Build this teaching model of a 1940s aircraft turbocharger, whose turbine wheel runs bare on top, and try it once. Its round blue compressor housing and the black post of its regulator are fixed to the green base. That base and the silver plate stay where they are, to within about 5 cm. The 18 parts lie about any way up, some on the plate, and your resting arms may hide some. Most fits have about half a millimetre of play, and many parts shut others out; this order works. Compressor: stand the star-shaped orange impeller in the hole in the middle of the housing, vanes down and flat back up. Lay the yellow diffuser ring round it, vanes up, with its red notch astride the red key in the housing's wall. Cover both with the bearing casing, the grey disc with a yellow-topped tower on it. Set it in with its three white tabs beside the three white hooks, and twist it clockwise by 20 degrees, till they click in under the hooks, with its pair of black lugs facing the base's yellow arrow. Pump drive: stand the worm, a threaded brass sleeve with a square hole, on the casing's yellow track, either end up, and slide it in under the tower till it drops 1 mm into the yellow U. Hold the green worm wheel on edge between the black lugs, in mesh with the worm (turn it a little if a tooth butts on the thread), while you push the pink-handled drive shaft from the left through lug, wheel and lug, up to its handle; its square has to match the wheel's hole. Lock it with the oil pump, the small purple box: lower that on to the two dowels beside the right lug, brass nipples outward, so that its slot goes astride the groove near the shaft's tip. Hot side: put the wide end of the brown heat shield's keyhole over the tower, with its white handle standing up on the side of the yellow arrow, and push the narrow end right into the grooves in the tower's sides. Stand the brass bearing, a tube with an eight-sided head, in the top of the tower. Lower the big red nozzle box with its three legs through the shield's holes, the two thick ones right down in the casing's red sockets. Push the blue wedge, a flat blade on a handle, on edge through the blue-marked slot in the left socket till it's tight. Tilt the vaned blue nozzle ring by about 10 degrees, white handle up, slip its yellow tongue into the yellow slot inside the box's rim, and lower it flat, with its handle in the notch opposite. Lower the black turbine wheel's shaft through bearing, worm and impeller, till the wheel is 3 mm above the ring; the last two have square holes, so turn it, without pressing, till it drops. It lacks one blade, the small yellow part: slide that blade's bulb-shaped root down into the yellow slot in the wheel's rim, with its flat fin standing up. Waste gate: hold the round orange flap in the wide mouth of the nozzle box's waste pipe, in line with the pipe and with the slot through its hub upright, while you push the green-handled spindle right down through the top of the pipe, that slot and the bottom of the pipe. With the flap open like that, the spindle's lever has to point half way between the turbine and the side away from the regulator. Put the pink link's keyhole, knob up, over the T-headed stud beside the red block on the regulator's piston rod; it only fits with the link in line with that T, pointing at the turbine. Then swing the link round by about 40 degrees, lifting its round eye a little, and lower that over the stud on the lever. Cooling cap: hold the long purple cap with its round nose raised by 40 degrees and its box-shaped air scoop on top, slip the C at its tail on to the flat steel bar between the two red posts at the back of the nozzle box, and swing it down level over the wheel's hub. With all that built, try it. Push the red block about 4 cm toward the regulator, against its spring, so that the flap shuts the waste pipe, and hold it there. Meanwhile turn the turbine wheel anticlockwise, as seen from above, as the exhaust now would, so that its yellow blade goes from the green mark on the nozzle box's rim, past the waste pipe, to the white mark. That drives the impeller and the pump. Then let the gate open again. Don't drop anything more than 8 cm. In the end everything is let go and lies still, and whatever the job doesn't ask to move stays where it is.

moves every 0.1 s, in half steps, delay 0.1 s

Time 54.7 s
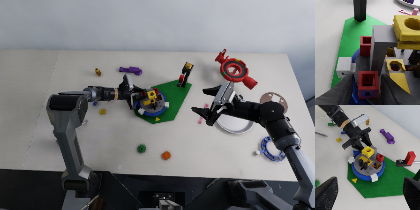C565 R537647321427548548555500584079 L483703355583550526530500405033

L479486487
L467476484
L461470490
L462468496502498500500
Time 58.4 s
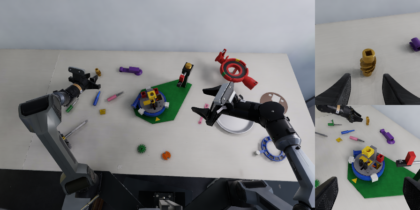C565 R537647321427548548555500584079 L416705384524550583596500472037

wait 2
L509510514
L516518527498500498500
L520526541
L529530548
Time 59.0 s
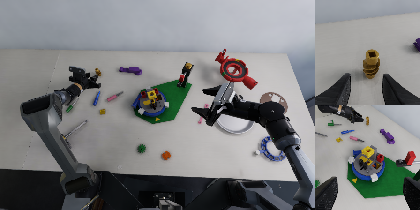C565 R537647321427548548555500584079 L416707388523551583596501472037

L526522539
L522514527500502498500
L513504513
L508500508
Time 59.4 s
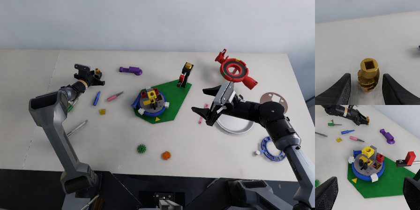C565 R537647321427548548555500584079 L418711393524551583596501472037

L508498504
L508500502
L510500499
L510500499
L508500500
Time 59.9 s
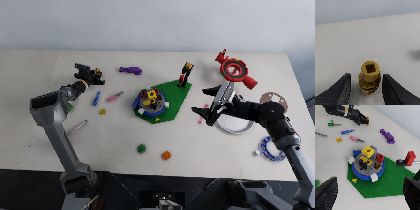C565 R537647321427548548555500584079 L419710393524551583596501472037

L506500500
hold
hold
hold
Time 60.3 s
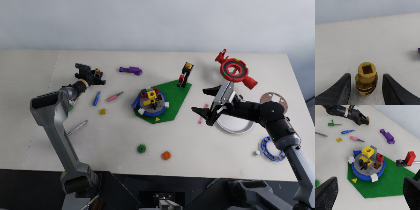C565 R537647321427548548555500584079 L419710393525551583596500472037

hold
L500500498500502500476
L500500498500502500476
L500500500500500500488
L498500500500500500489
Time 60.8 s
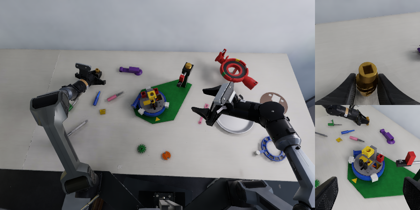C565 R537647321427548548555500584079 L420710393525551583596500471025

L498500500500500500489
L498500500500500500489
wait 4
L500492498
L500482496498500500490
L521462487498506500490
L541442480500514500490
L586428459506530504490
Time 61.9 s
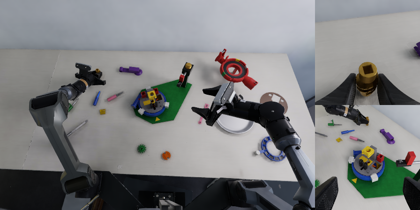C565 R537647321427548548555500584079 L421708391527553581595499469025

L627426441510546505490
L653434415510556505490
L661442401510558503490
L652448385508558502490
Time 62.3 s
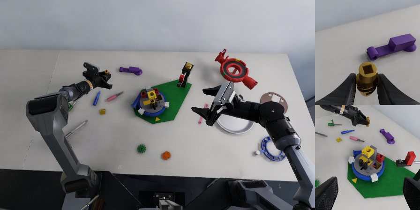C565 R537647321427548548555500584079 L442699379546552572584502445025

L645452378508556502490
L633456366506556502490
L626460359506556500490
L615476369504556498490
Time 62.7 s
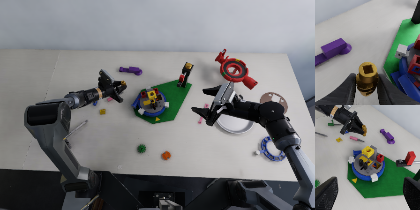C565 R537647321427548548555500584079 L464693358566551555563502422025

L608490382502556498490
L592514427500546498490
L580532463500538498490
L556532493498522498490
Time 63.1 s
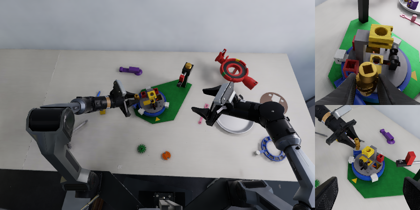C565 R537647321427548548555500584079 L479695343579551534540501408025

L536524506500512498490
L520508507
L512500505
L508494504
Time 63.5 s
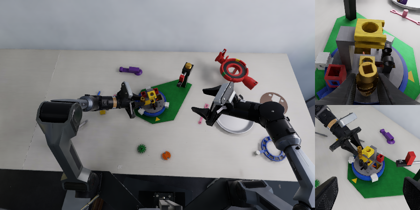C565 R537647321427548548555500584079 L483699344580552530535499406025

L508494502
L506494502
L506494502
L506494502
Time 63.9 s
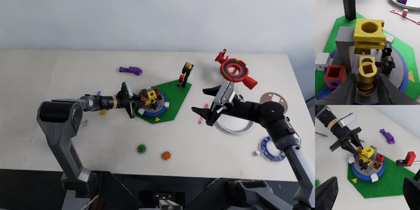C565 R537647321427548548555500584079 L483699344580552529534500406025

L504494502
L502496504
hold
hold
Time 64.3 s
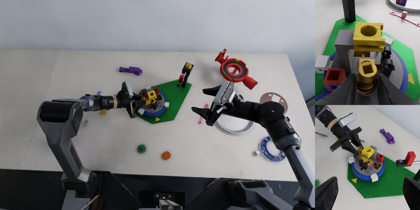C565 R537647321427548548555500584079 L484698344581551530534500406025

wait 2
L504502504
L510506505498498498490
L516508507
L521508509
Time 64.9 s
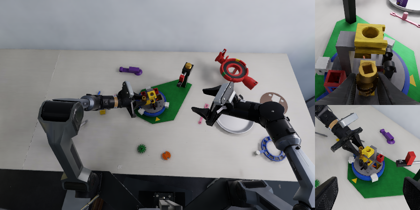C565 R537647321427548548555500584079 L485699345581550530535499406025

L523504509
L523504511
L521504509
L522500507
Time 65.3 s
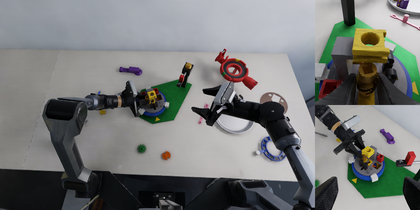C565 R537647321427548548555500584079 L489699346582550530534500406025

L512500503
L504502504
L498502504
L498502504
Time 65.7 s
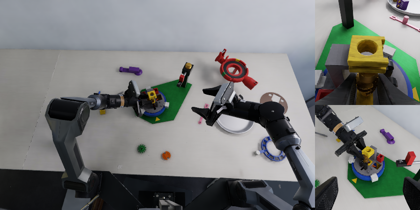C565 R537647321427548548555500584079 L491699346581550530534500406025

L498502504
L498502504
hold
hold
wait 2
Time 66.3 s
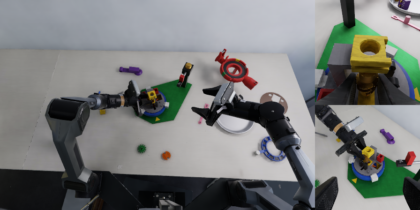C565 R537647321427548548555500584079 L491699346581551530535500406025

hold
L502500500
L504500502
L508500504
L510500503
L512500503500498502490
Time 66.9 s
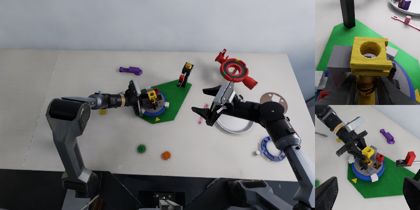C565 R537647321427548548555500584079 L492699347581551530535500406025

L512502503
L510502501
L508502502
L504502500
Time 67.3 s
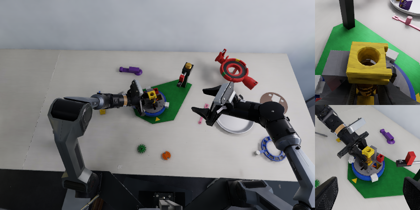C565 R537647321427548548555500584079 L494700347580551531536500407025

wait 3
L500500500
L500498502502502498490
L500502500
L500504500
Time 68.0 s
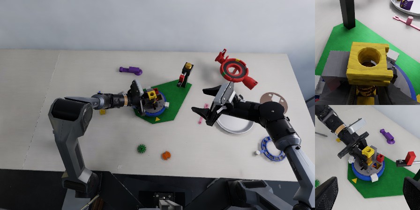C565 R537647321427548548555500584079 L494700347580551531536500407025

hold
hold
hold
hold
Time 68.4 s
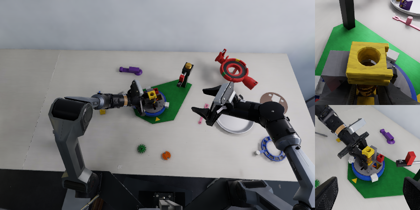C565 R537647321427548548555500584079 L494700347580551531536500407025

hold
hold
hold
hold
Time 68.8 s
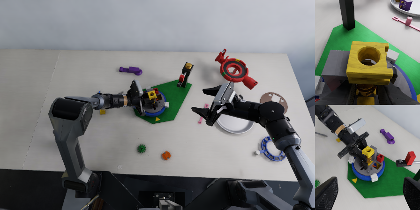C565 R537647321427548548555500584079 L494700347581550531535500407025

L502502500498498502514
hold
hold
hold
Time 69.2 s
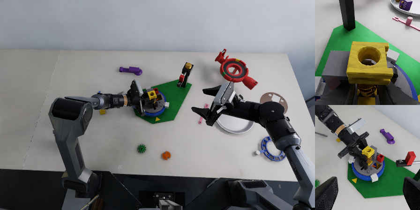C565 R537647321427548548555500584079 L494700347581550531535501406027

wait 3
L496498496
L492496492
L479488487496500500500
L467480480
L461476478
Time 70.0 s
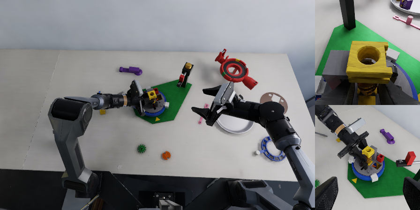C565 R537647321427548548555500584079 L492699347580551531535502406030

L459476478496500498496
L469482484498500498494
L479488489
L488490493
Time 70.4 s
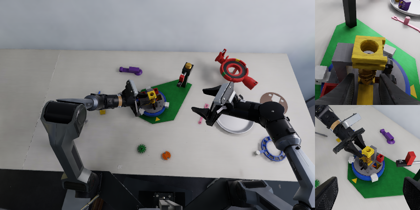C565 R537647321427548548555500584079 L488697345580551531537499407028

L492490492
L492490492
L492490492
L492492492
L494494494
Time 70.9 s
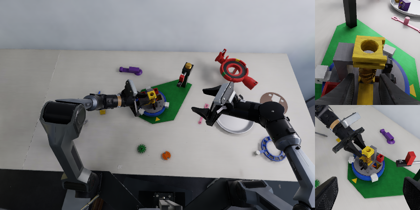C565 R537647321427548548555500584079 L488696345580551531536500407028

L496496496
L498498498
hold
hold
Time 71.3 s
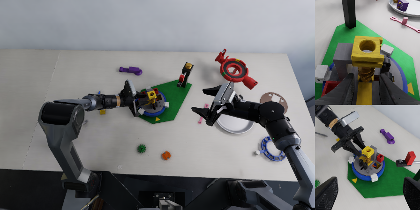C565 R537647321427548548555500584079 L487696345581550531536500407028

hold
L497498486498498502500
L494496472498496504500
L486496469499482512507
L478498473501470520507
L466504500504452532509
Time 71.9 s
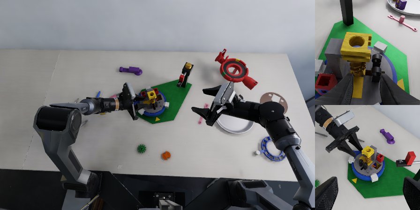C565 R537647321427548548555500584079 L486694340577553534540500408033

L457512522504440540506
L455518517496436542509
L456524498486438541507
L463532454468444536510
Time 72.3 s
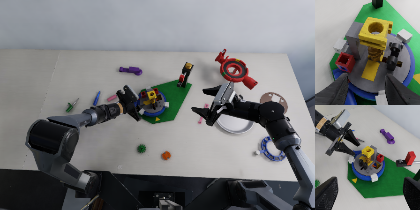C565 R537647321427548548555500584079 L479696341546568556568514428046

L467540418456448533507
L463538384448446529507
L458534366446442529500
L469528339442458529500
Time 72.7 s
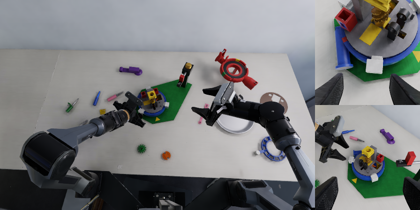C565 R537647321427548548555500584079 L474700325517587547583513446056

L480524321437474526500
L498518320435488520500
L512512329437496514500
L531510372449500511500
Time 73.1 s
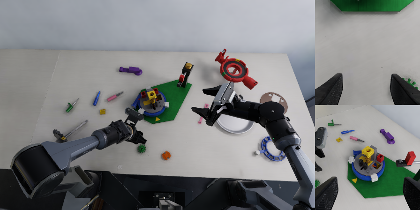C565 R537647321427548548555500584079 L473703298502599517589506454056

L549510413458502508500
L556512465474504505500
L552516493486504503500
L532512500492504502500
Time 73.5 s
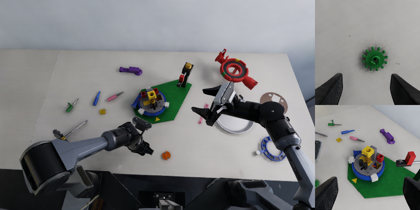C565 R537647321427548548555500584079 L481704290500600502588501453056

L516508497494504502500
L508506494496504502500
L506506492496502502500
L504506492
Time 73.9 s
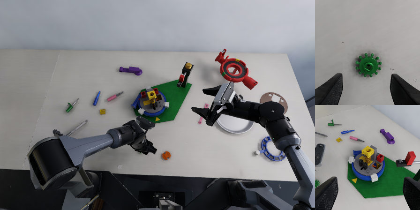C565 R537647321427548548555500584079 L482704291500600501588501453056

L504506494
L504504494
L504502496
hold
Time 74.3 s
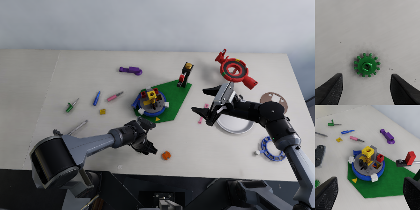C565 R537647321427548548555500584079 L483705290499600500588501452056

hold
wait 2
L504516506502502498500
L511534509504502496500
L508550508504502496500
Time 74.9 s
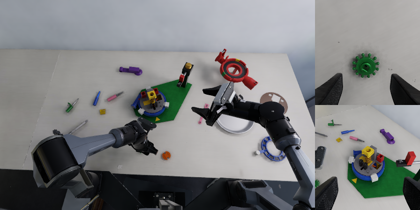C565 R537647321427548548555500584079 L483707291500600500587501451056

L502560504
L494550496500500500500
L488538493498498504500
L487520491
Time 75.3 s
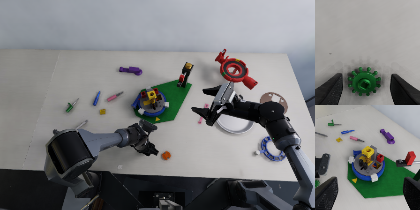C565 R537647321427548548555500584079 L484715291500600501587500451056

L489510491498500504500
L492506494
L492504496
L492504496
